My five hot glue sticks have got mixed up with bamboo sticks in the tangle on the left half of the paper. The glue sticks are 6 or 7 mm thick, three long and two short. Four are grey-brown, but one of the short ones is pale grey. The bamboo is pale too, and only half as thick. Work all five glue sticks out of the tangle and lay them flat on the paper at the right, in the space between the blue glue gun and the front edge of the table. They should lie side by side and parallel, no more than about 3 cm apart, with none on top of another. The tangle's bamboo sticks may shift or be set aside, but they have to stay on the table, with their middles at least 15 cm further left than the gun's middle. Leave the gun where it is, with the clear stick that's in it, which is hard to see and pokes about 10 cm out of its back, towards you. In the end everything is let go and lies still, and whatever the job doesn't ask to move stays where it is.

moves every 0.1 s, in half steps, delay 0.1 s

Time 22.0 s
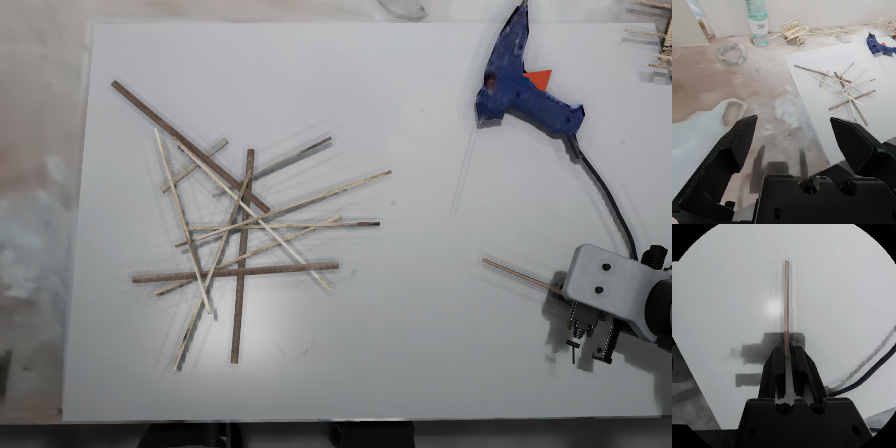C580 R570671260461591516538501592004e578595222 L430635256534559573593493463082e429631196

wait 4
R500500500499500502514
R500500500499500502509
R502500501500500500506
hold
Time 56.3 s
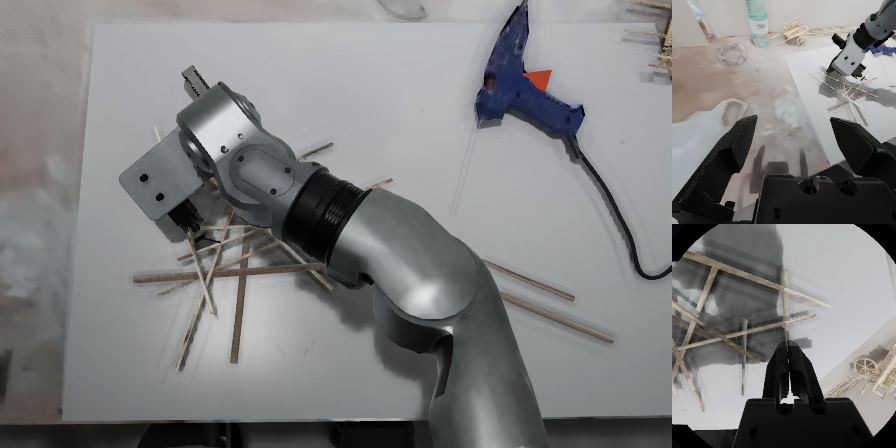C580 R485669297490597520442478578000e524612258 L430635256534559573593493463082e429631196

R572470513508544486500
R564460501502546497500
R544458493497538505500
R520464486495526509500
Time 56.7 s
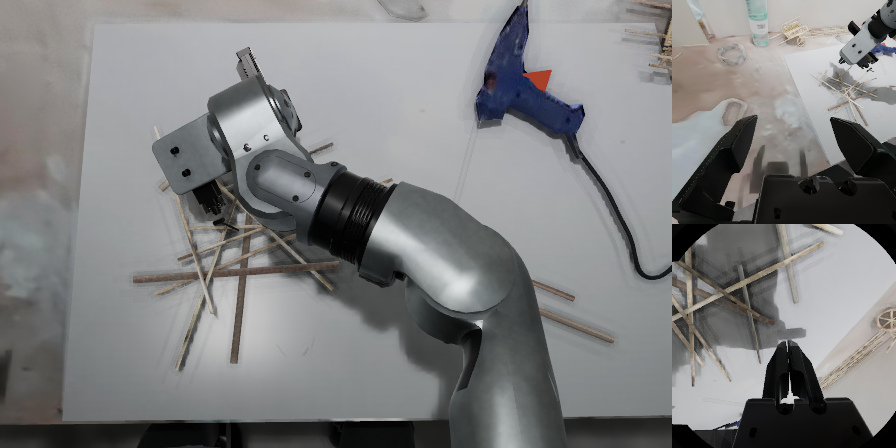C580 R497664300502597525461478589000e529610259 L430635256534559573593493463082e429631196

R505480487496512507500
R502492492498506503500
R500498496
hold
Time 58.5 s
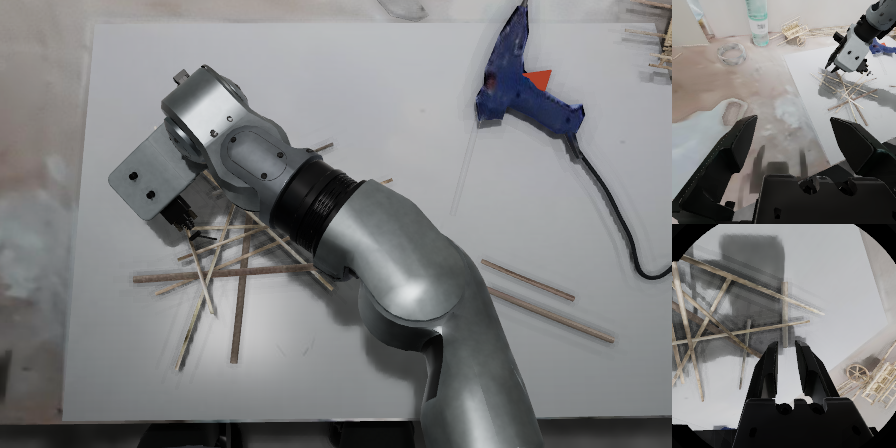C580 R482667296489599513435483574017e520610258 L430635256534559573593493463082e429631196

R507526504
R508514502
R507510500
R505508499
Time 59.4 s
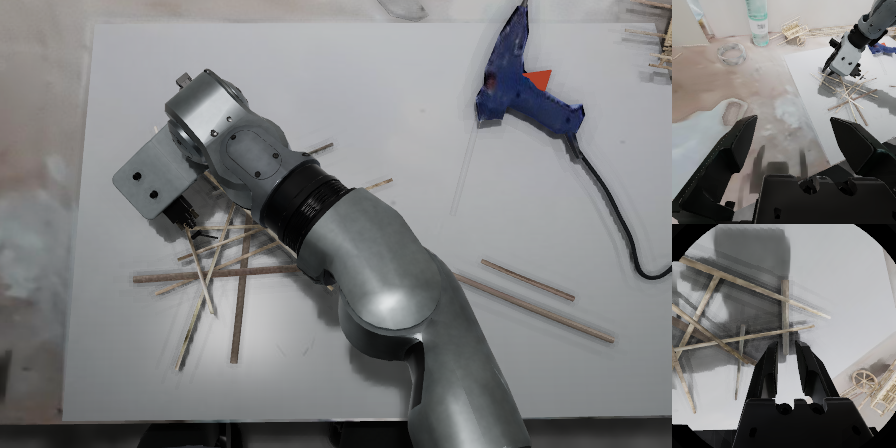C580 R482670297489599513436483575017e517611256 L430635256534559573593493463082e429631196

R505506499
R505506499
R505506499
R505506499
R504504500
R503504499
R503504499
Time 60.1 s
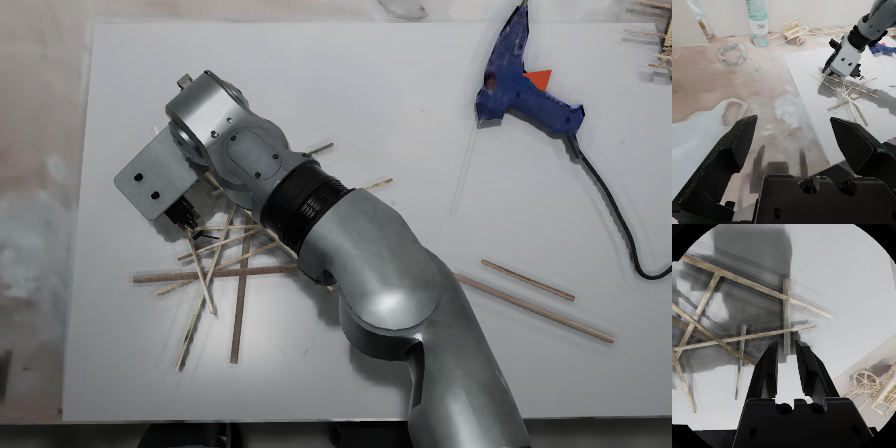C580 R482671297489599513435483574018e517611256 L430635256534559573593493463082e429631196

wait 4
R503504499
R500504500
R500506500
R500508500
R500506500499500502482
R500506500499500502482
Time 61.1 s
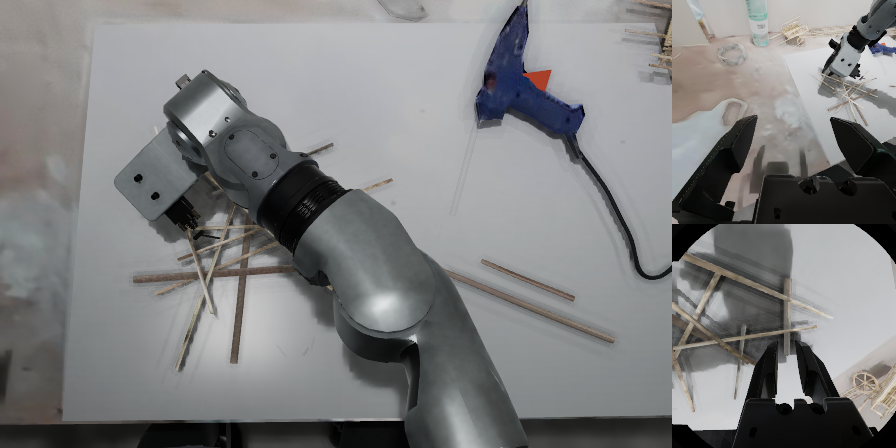C580 R482671297490599513434484574013e517611256 L430635256534559573593493463082e429631196

R499506497499500502492
R499504497499500502495
R498504496499500502495
R499504497499502502495
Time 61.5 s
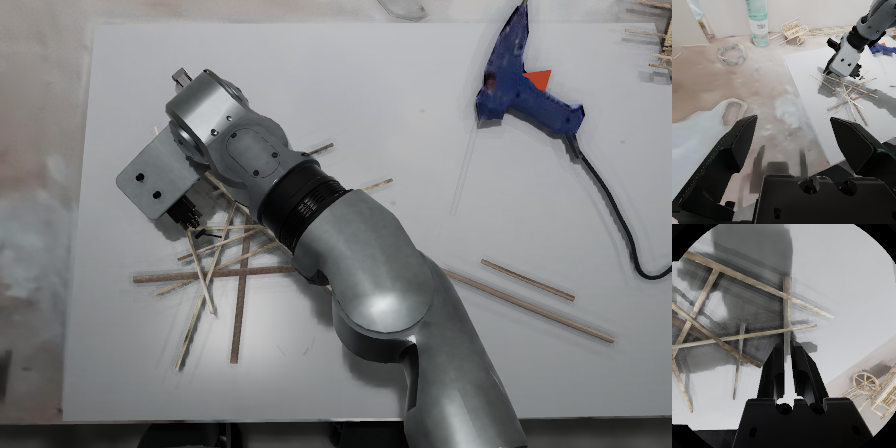C580 R482671297490599513434484573006e516611256 L430635256534559573593493463082e429631196

R499506497
R499504497
R499504497
R499504497
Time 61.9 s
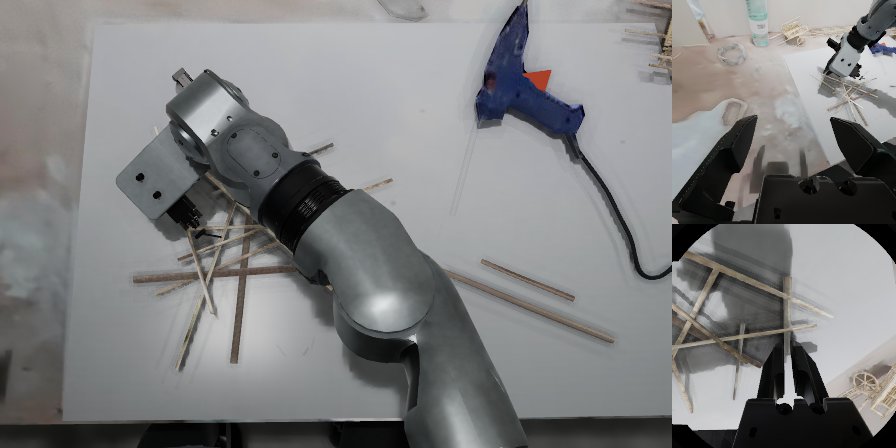C580 R482671297490599513434483573006e517611256 L430635256534559573593493463082e429631196

R499504497
R499504497
R499506497
R499504497
R499504497
R499504495
R499504497
R499504497
R499504497
R499504495
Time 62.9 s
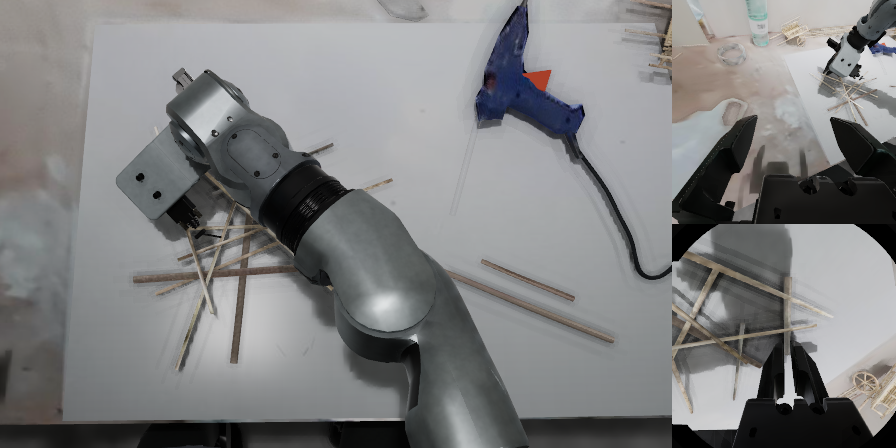C580 R482671297489599513434483574006e517611256 L430635256534559573593493463082e429631196

R499504497
R507500500502502497495
R512498503504504493495
R532492510512512491495
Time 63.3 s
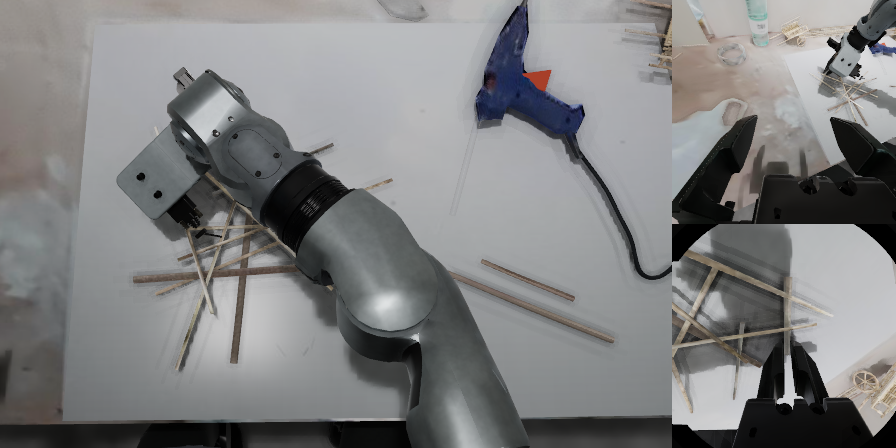C580 R483671297490599514435483574006e518611256 L430635256534559573593493463082e429631196

R547484519518520490495
R561478523519530492495
R555474517518532497495
R554464511510536503495
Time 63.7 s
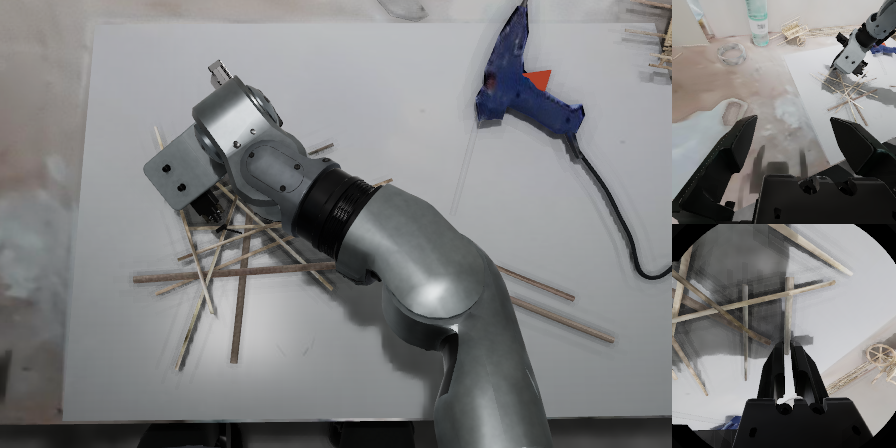C580 R492669300498597523444480580006e526612258 L430635256534559573593493463082e429631196

R542454504502534508495
R520454498497526512495
R509460493495518513495
R496472495497510510495
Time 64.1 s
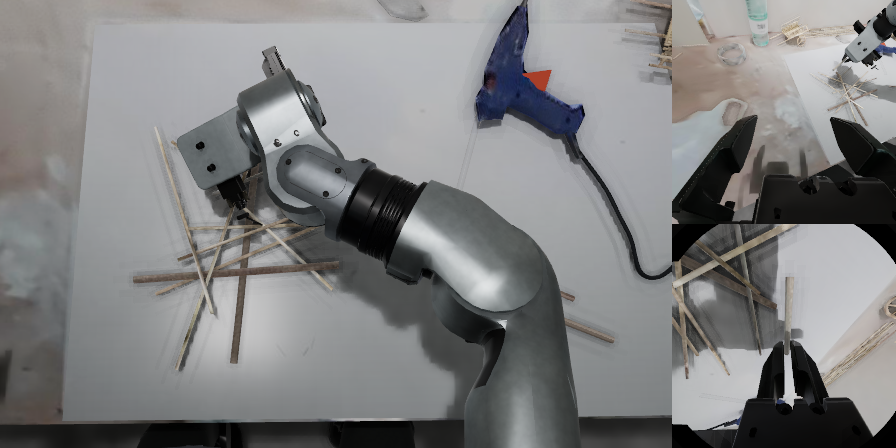C580 R501664301501597525459478589006e533610259 L430635256534559573593493463082e429631196

R493480500499504506495
R490488501
R492488502
R492490502
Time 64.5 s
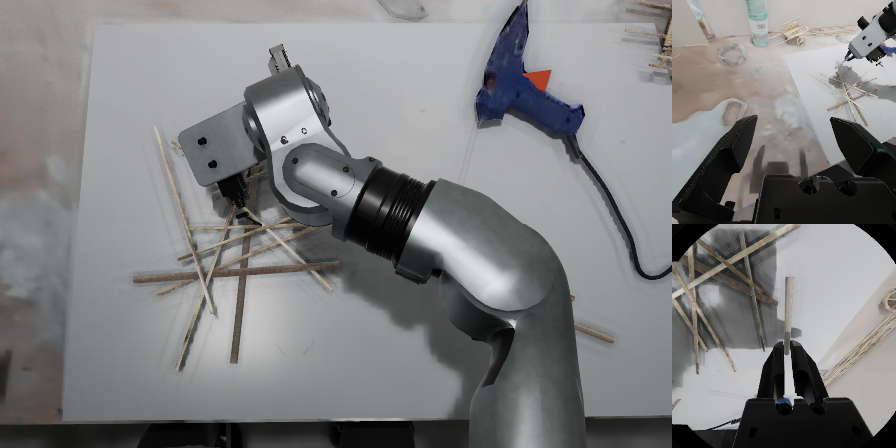C580 R501663300500597524462478590006e534610259 L430635256534559573593493463082e429631196

R492490502
R492490502
R492490502
R492490502
R492490502
R492490502
R493490503
R496494502
hold
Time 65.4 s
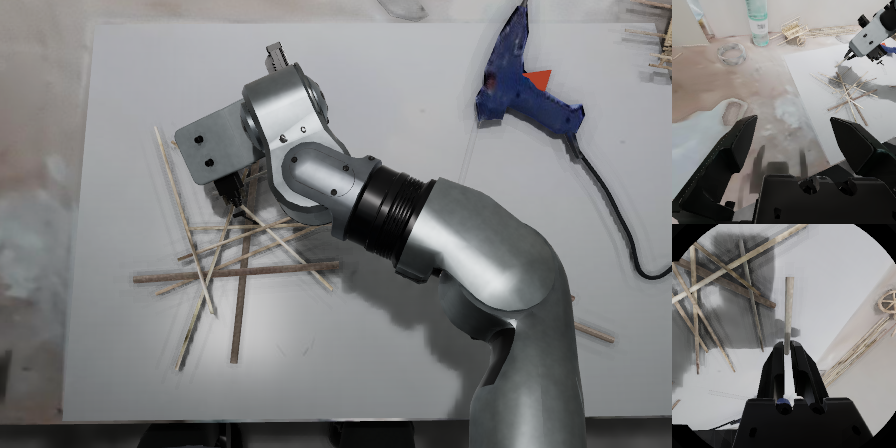C580 R500662300499597524463477590006e535609259 L430635256534559573593493463082e429631196

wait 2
R513498489499506502495
R527498479497510501495
R558500453493522503495
R578502432491528504495
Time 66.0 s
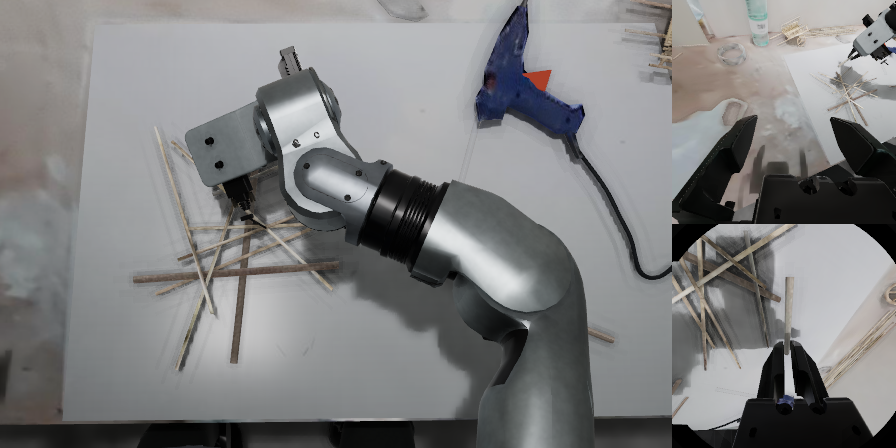C580 R504661298500597523467478592006e539609258 L430635256534559573593493463082e429631196

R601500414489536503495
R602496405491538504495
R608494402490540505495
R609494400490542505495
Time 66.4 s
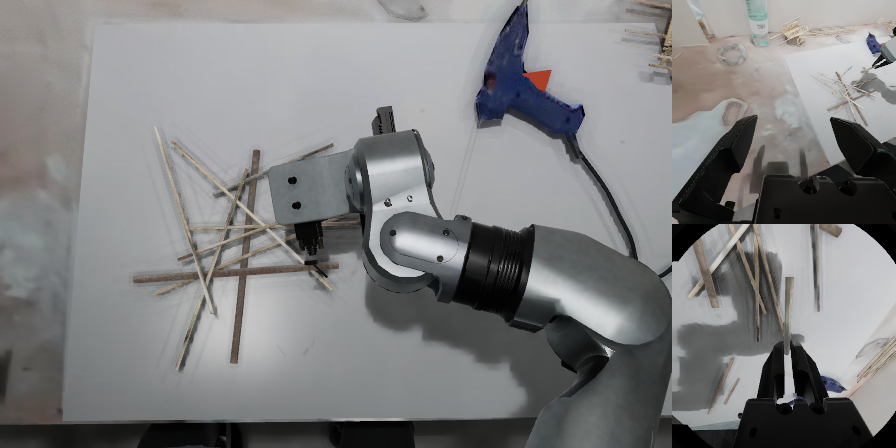C580 R524662284503599515489486598006e555610252 L430635256534559573593493463082e429631196

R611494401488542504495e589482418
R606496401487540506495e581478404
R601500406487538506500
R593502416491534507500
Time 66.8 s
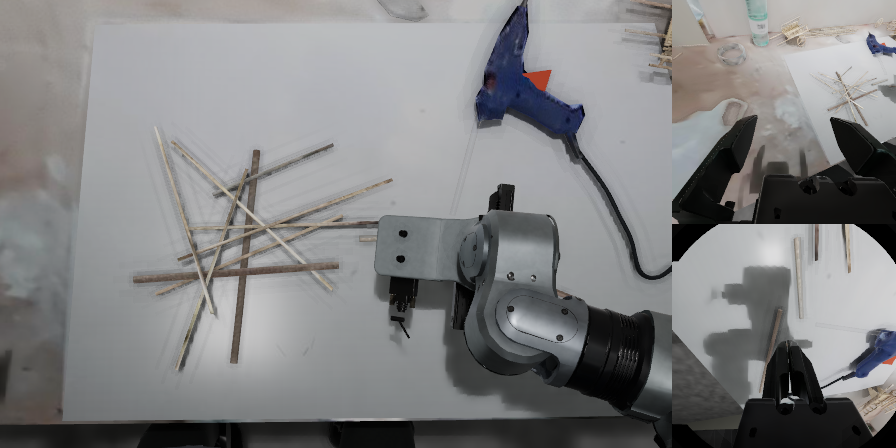C580 R546662265505600505518494598000e571607237 L430635256534559573593493463082e429631196

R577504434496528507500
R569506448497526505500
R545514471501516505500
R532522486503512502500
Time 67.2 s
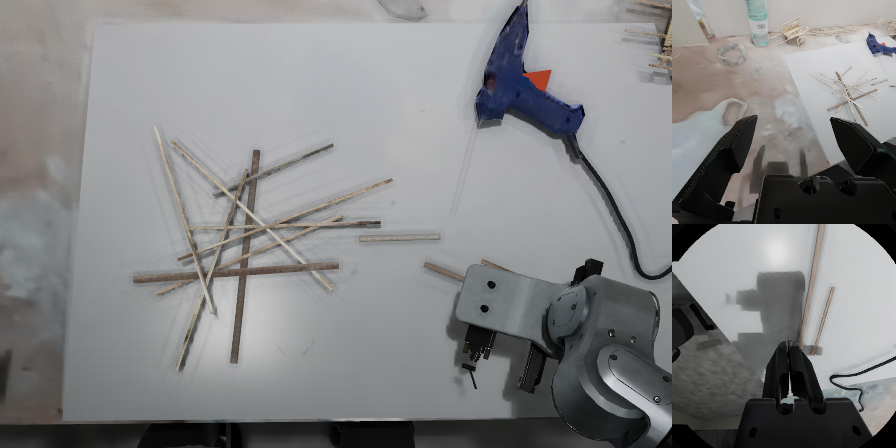C580 R561665251503600497536502593000e578603220 L430635256534559573593493463082e429631196

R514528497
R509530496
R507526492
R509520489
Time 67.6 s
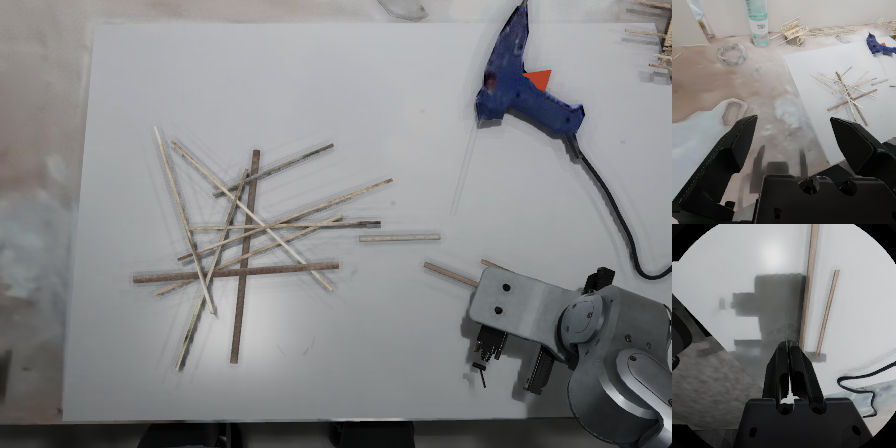C580 R563669251501600500540500592000e578604216 L430635256534559573593493463082e429631196

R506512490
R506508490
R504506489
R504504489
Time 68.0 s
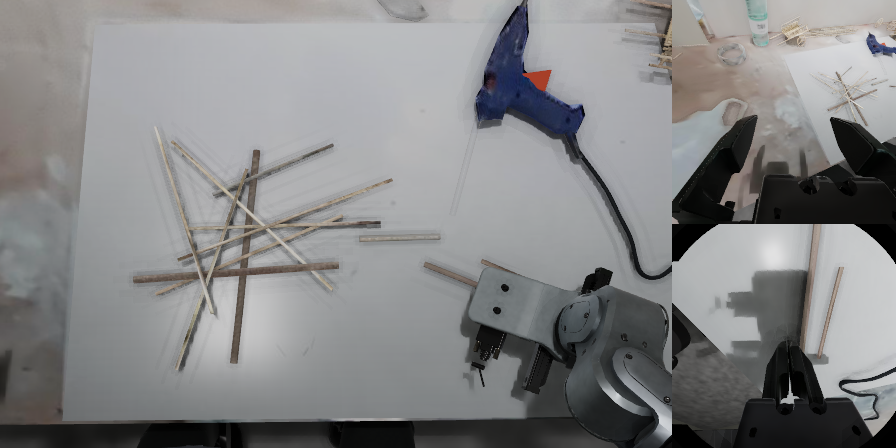C580 R563670251502600500540500592000e578605216 L430635256534559573593493463082e429631196

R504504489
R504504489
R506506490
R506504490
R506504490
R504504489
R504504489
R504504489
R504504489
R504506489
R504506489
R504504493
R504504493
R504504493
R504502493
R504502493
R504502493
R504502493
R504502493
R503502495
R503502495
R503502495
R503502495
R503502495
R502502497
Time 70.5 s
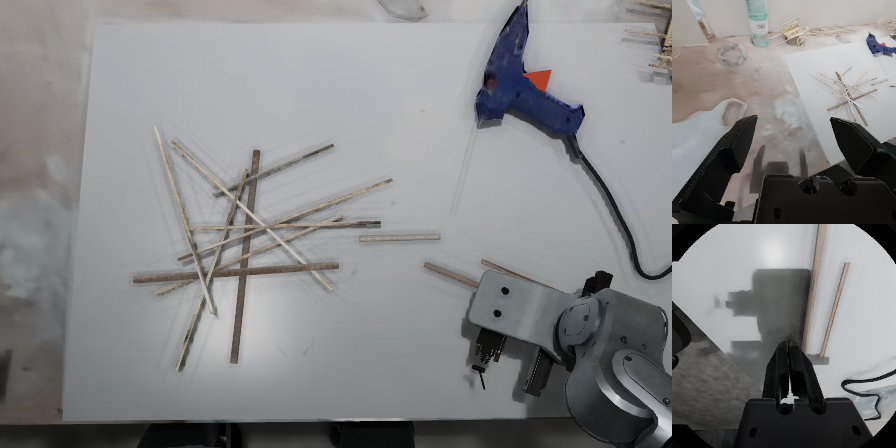C580 R563670250502600499540500592000e578605216 L430635256534559573593493463082e429631196

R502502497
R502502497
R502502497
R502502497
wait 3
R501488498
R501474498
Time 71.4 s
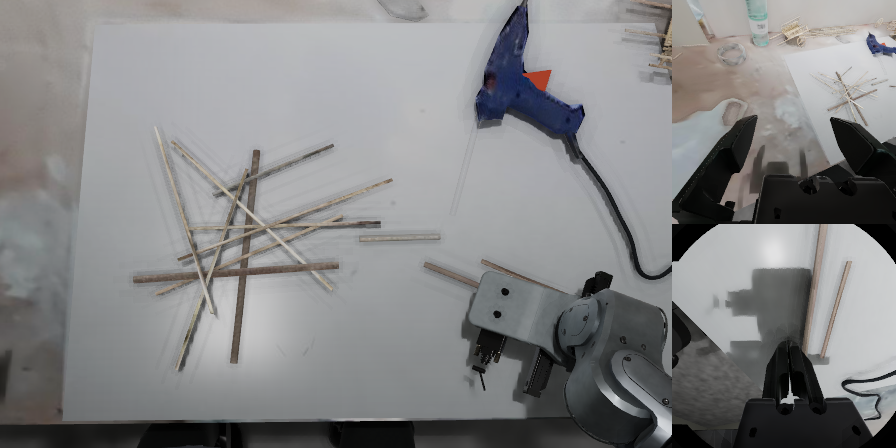C580 R564670250503600499540500592000e578605216 L430635256534559573593493463082e429631196

R482456510501494503514
R465446523499488506506
R433456546499476509507
R411474554497468510500
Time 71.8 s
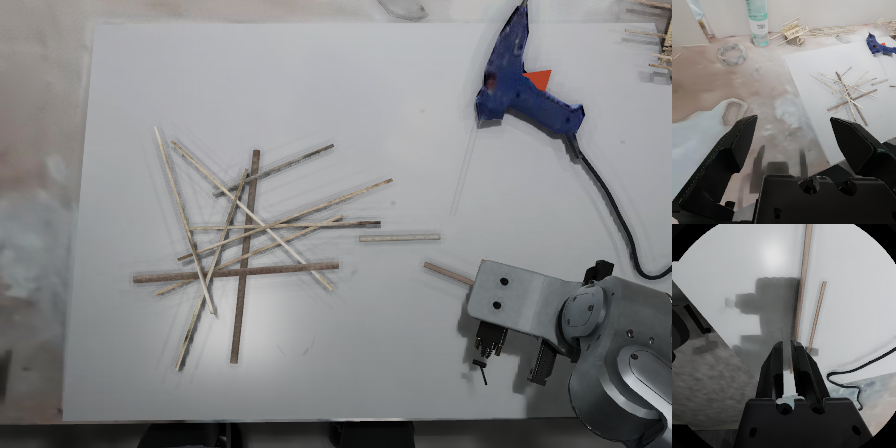C580 R560663254501600501534499594006e577602220 L430635256534559573593493463082e429631196

R395492563497460510511
R398504560494460506508
R410510556495464504510
R421514553496468502507
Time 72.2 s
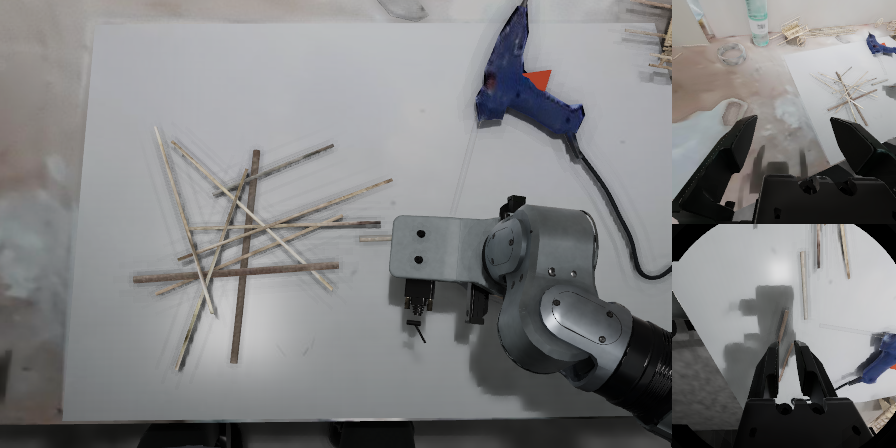C580 R540659267493600501511500599017e572607236 L430635256534559573593493463082e429631196

R452514537497478501500
R471512525499486502500e478494529
R491506511e493488512
R491500504
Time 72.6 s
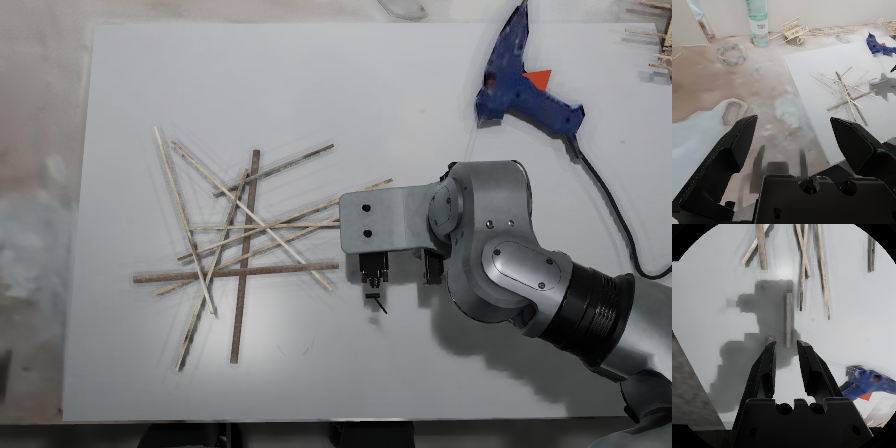C580 R532662273493600499498501600022e566609244 L430635256534559573593493463082e429631196

R495500501
R495496504
R495494504
R493494503
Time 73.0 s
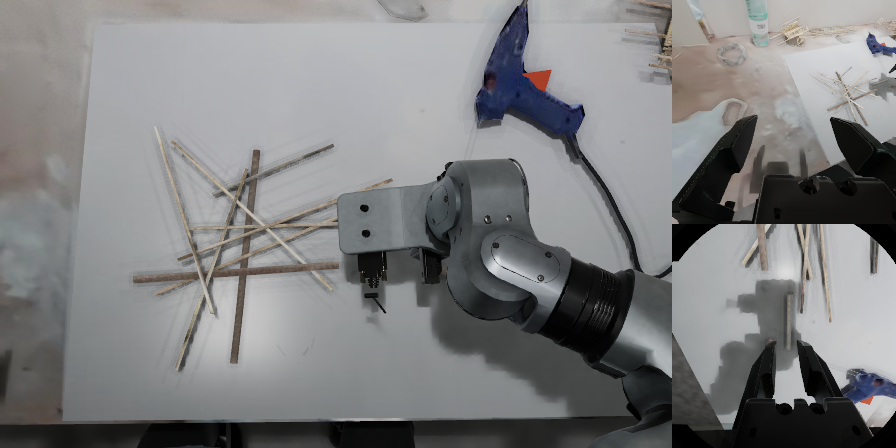C580 R532663273493600498498502600022e565608244 L430635256534559573593493463082e429631196

R493494503
R492494505
R493494503
R493494503
R492494505
R492494505
R492494505
R493494503
R493494503
R495496504
R495496504
R495496504
R495496504
R495496504
R495496504
R495496504
R495496504
R496496502
R495496501
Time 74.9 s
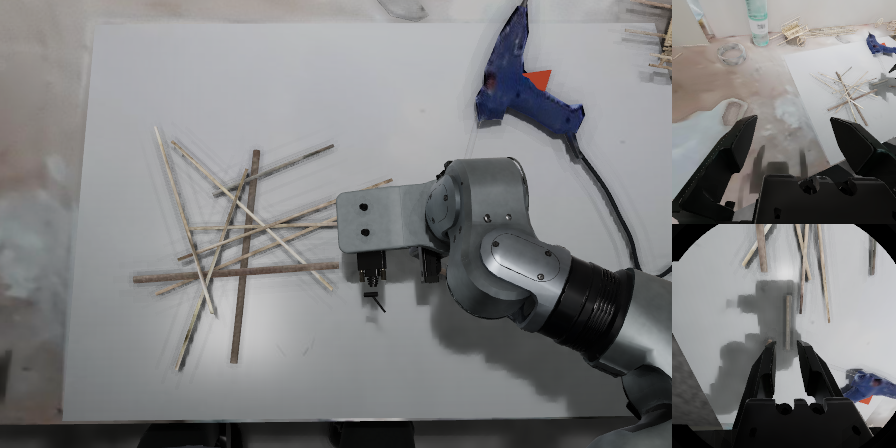C580 R532662273492600498498502600022e565609245 L430635256534559573593493463082e429631196

R495502501
R495508504
R495524504
R496536502
R498540503
R500536504
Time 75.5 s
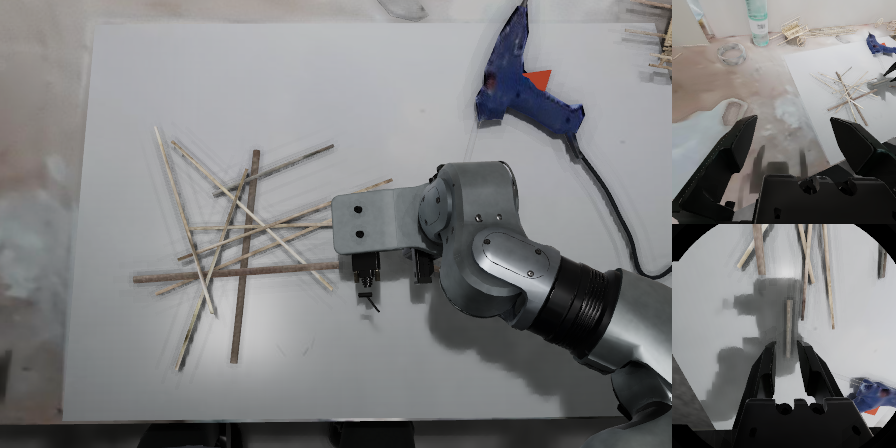C580 R531667273492600498498502600022e564611245 L430635256534559573593493463082e429631196

R500526504
R500518504
R500508504
hold
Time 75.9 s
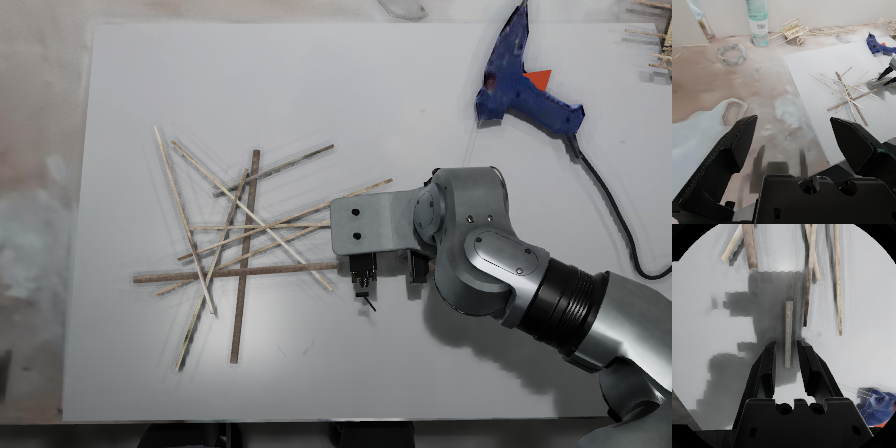C580 R531671274492600498498502600022e564613244 L430635256534559573593493463082e429631196

R499502502503498499478
R499502502503498499478
R499502495498498499489
R499502495497498501495
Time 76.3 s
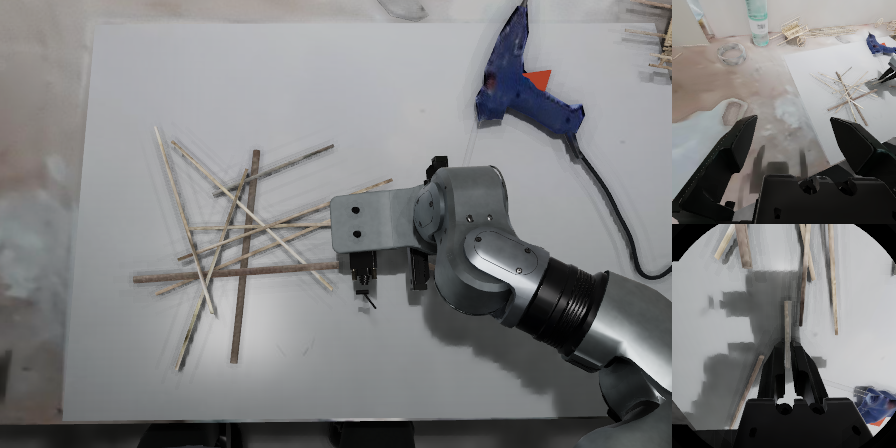C580 R531671275492600500497500600005e564613244 L430635256534559573593493463082e429631196

R499502495497498501495
R499502495497498501495
R499494495
R500488496
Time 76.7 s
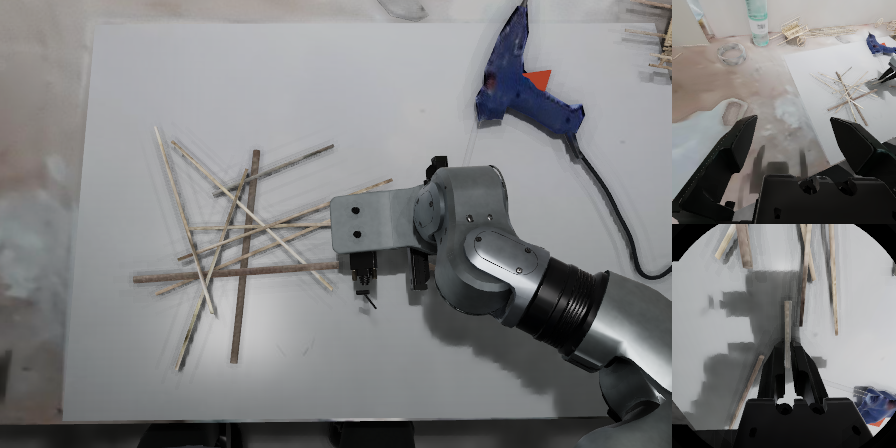C580 R531671275492600500497500600005e564613244 L430635256534559573593493463082e429631196

R501478494
R504468498
R501468498
R500472500
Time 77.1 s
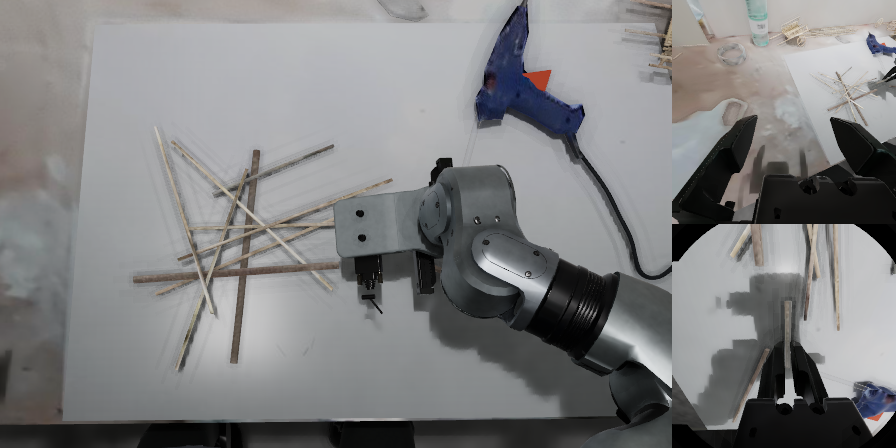C580 R532668273492600498496502600005e565611244 L430635256534559573593493463082e429631196

R497482501
R498488503
R498494503
R498494503
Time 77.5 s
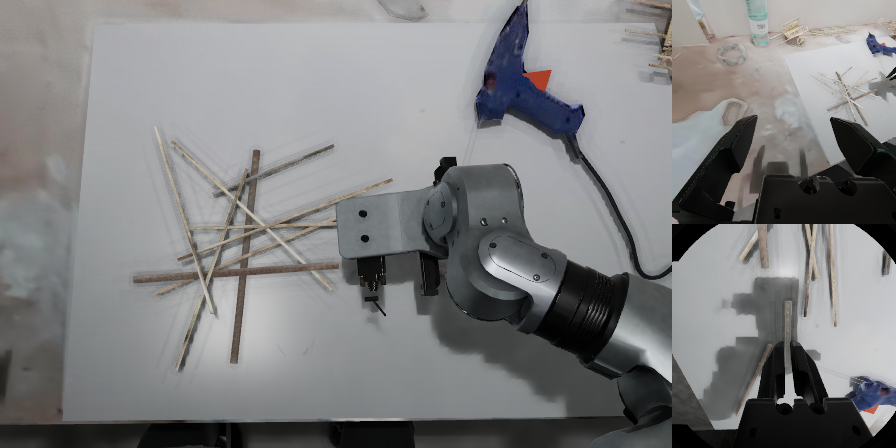C580 R532666273492600498496502600005e565610244 L430635256534559573593493463082e429631196

R498494503
R498494503
R500496504
R500496504
R498496503
R498496503
R499496502
R499498502
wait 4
R515498490500508500495
R530498478500514500495
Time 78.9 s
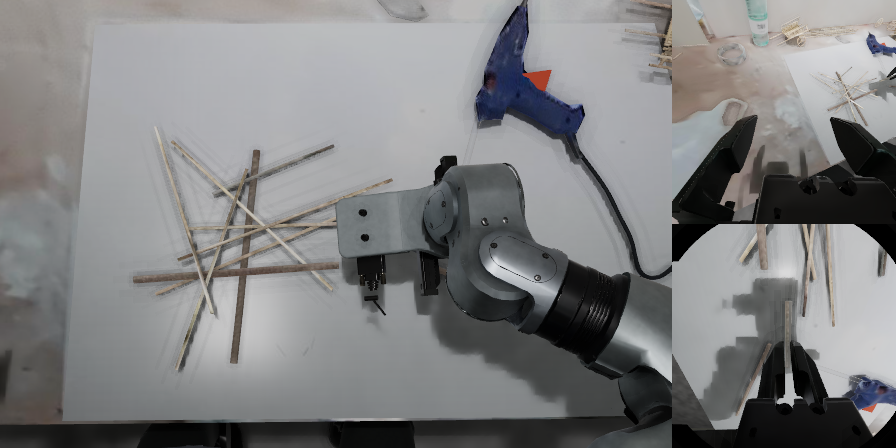C580 R532665273492600498497501600005e566610243 L430635256534559573593493463082e429631196

R562496451502530501495
R583494431503540502495
R597494420503546502495
R591492426506546506495
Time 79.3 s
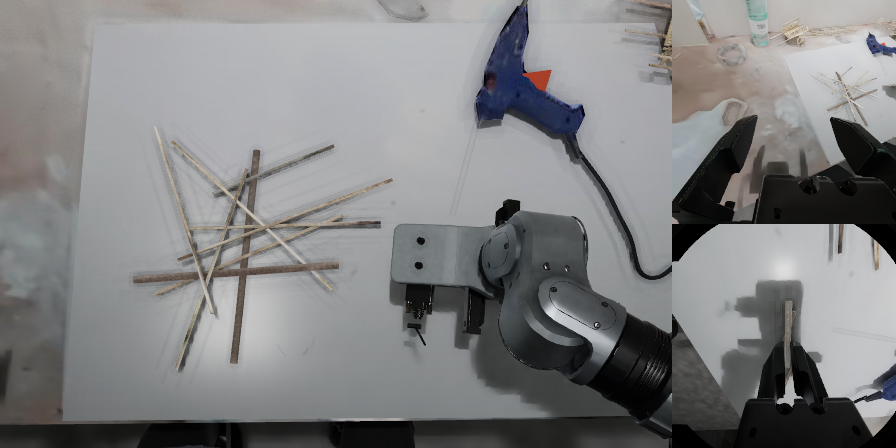C580 R546666262493600498518503598005e573607232 L430635256534559573593493463082e429631196

R568498450508536507495
R547504472510524506495
R514512499510510506495
R508520502505506503495
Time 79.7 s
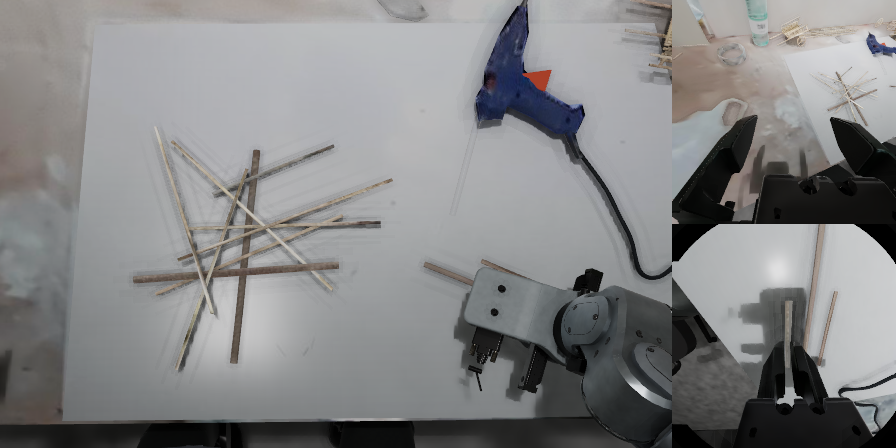C580 R559668251492600501538502592005e578600217 L430635256534559573593493463082e429631196

R500518504
R506518494
R506512494
R502508492
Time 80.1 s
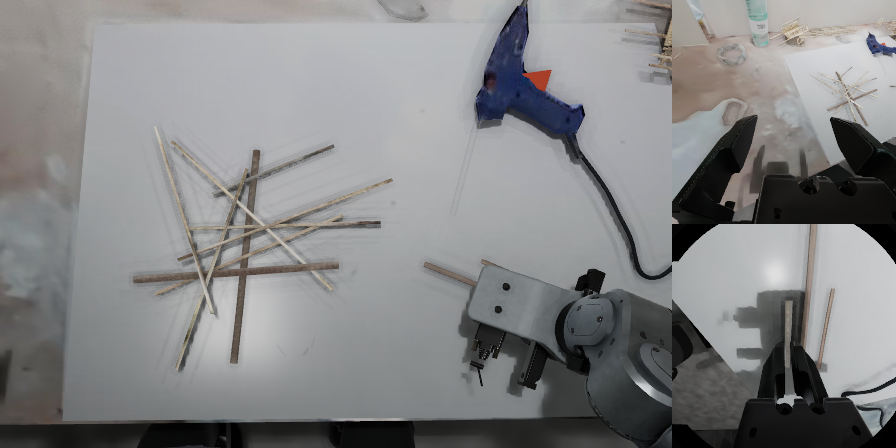C580 R559670252490599504540501592005e578601216 L430635256534559573593493463082e429631196

R501504494
R501504494
R501504494
R501504494
R502504492
R502504492
R502504492
R501504494
R501504494
R501504494
R502504492
R502504492
R502504492
R502506492
R502508492
R503510495
R502510497
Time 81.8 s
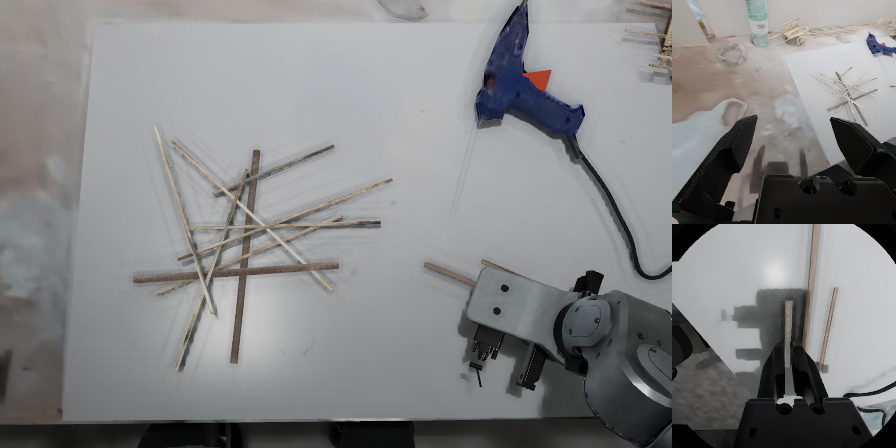C580 R559671252490599503540501592005e578602216 L430635256534559573593493463082e429631196

R502508497498500499514
R502506497501500498508
R502504497501500498505
R503504499
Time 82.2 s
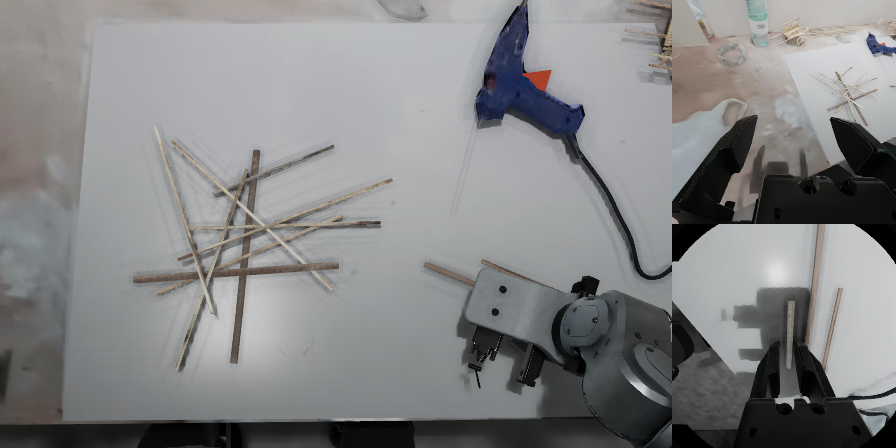C580 R559671252490599502539502592013e578602216 L430635256534559573593493463082e429631196

R503504499
R504504498
R504490498
R504478498
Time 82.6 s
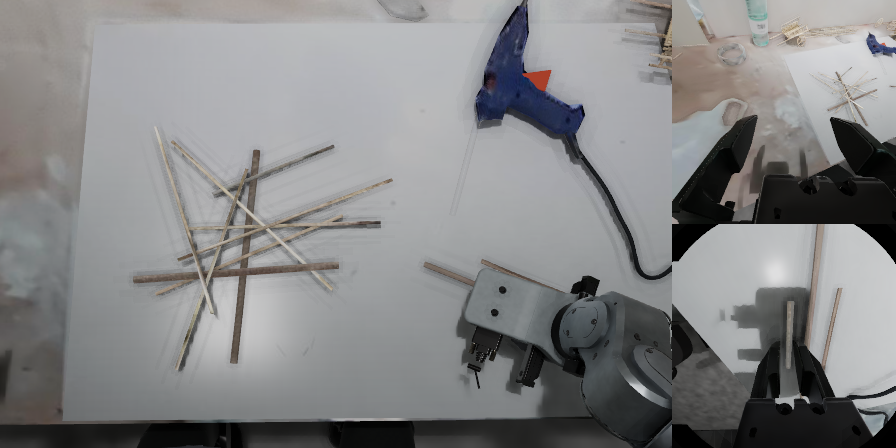C580 R559671252491600503539501592013e578602216 L430635256534559573593493463082e429631196

R486456501499498502500
R470444503499494506500
R431450510498486511500
R402464516500480516500
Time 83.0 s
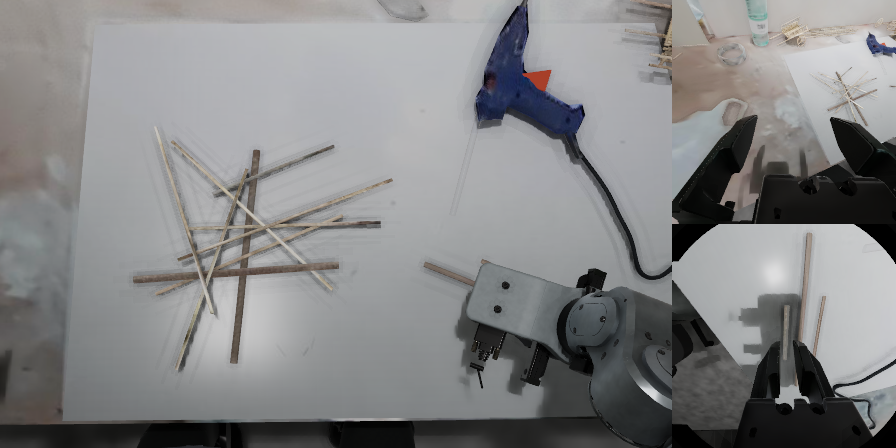C580 R556663254490599505537499593013e578599218 L430635256534559573593493463082e429631196

R376484516499474518500
R379498507495474513500
R374504508495474513500
R375506509495474513500
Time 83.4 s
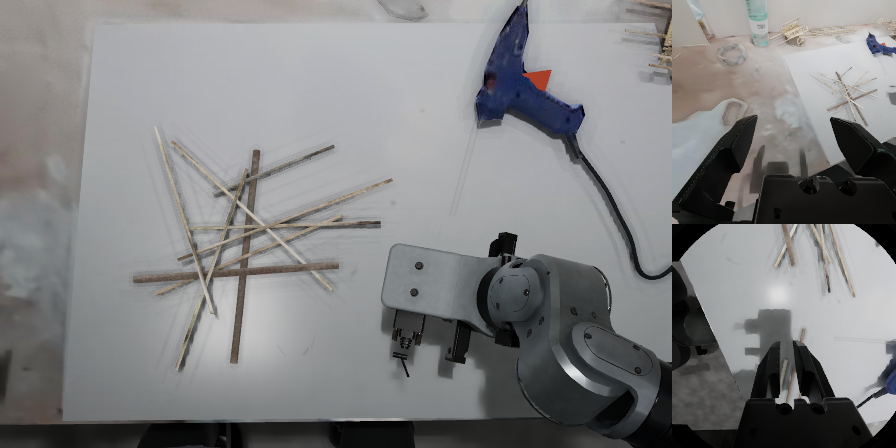C580 R533658260475597506521500598013e573608231 L430635256534559573593493463082e429631196

R377504515496474514504
R377502522499474513505
R391506523500476512500
R402510523501480510500
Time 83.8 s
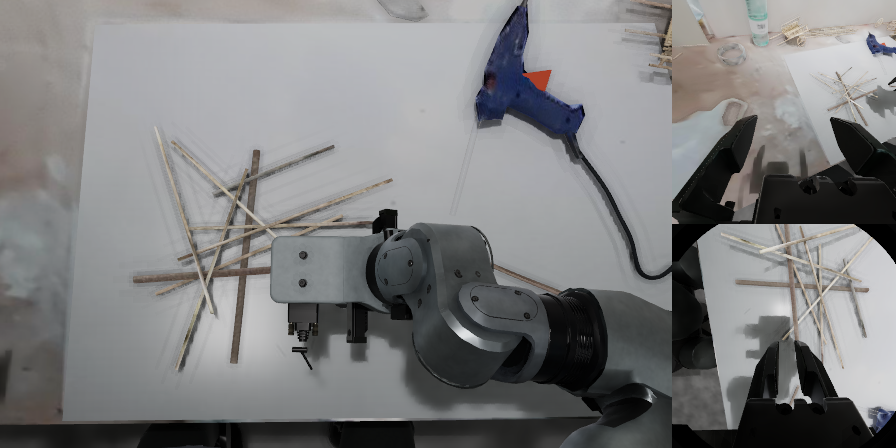C580 R508658263464593499503502600016e561615246 L430635256534559573593493463082e429631196

R438514519500488507500
R462514512502492504500
R489510507
R491502504
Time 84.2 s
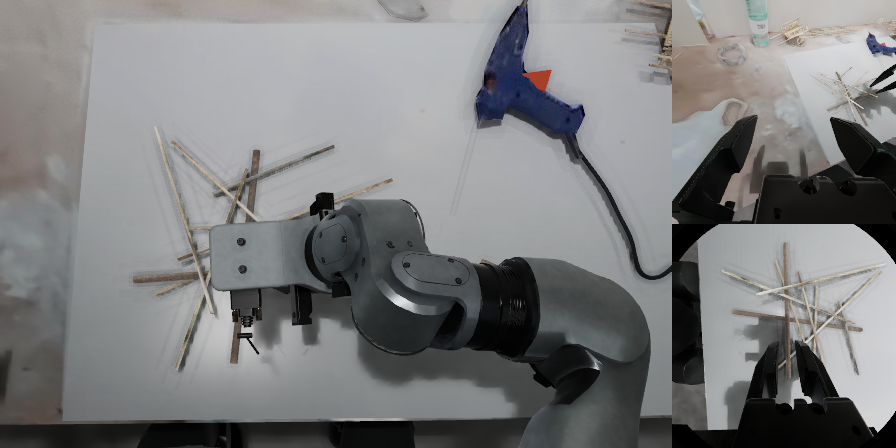C580 R498660265461592496496502600017e553617251 L430635256534559573593493463082e429631196

R493498503
R495498501
R495498501
R496498502
